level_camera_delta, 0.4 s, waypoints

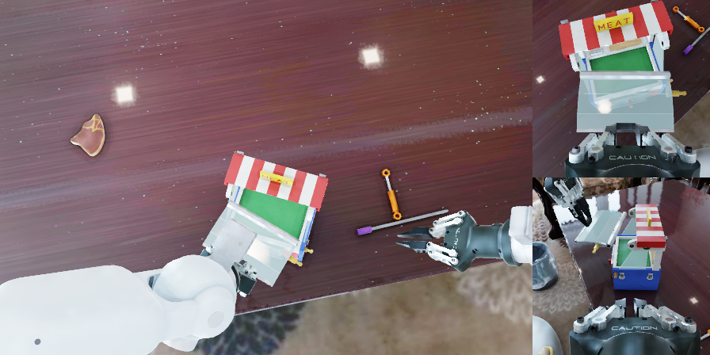R 227 970 263, -74 64 20, 26 0 97, 12. L -46 985 229, 13 92 36, 86 7 -50, 26. Camera 1148, 0 93 36, 100 0 0

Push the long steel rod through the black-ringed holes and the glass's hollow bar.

R500500500500500500501 L516499494501479492474
